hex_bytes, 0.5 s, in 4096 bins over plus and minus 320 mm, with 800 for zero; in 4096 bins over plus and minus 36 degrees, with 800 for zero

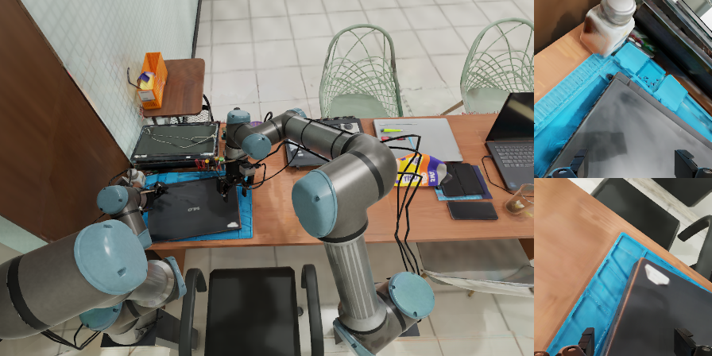R -139 1001 549, -11 89 -44, -81 -34 -48, 73. L -419 993 539, 4 88 47, 70 -36 62, 77. Camera 1070, -2 85 53, 100 2 0

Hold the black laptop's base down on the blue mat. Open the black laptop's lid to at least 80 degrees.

75D75F720393895E8DEC558699173E6658C65428C5
